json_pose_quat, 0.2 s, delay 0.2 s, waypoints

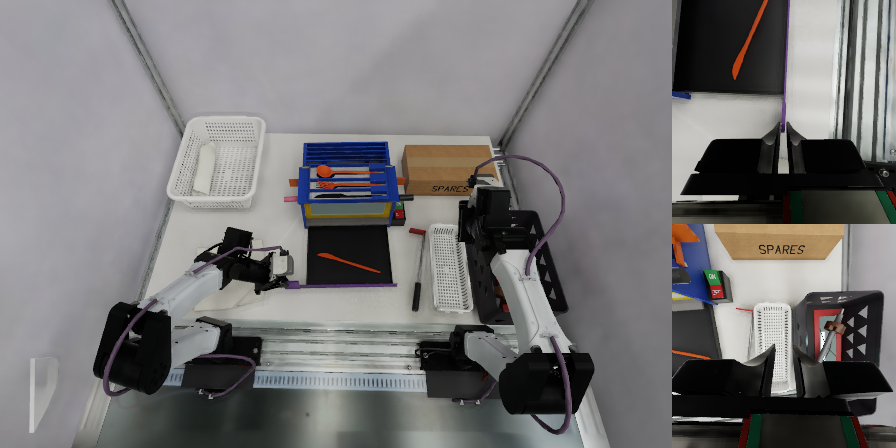R 282 -324 177, 69 -12 -71, -5 -99 12, 25. L 175 154 51, 9 -79 -61, -99 -10 -3, 6. Camera -171 2 960, 51 2 -86, 3 -100 0
{"right": {"position": [0.282, -0.324, 0.177], "rotation": [0.067, 0.925, -0.001, 0.374], "gripper": 0.025}, "left": {"position": [0.175, 0.154, 0.051], "rotation": [0.290, 0.660, -0.606, 0.337], "gripper": 0.006}}

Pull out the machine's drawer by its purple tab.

{"right": {"position": [0.282, -0.325, 0.177], "rotation": [0.068, 0.923, -0.001, 0.379]}, "left": {"position": [0.150, 0.148, 0.051], "rotation": [0.311, 0.655, -0.606, 0.327], "gripper": 0.000}}
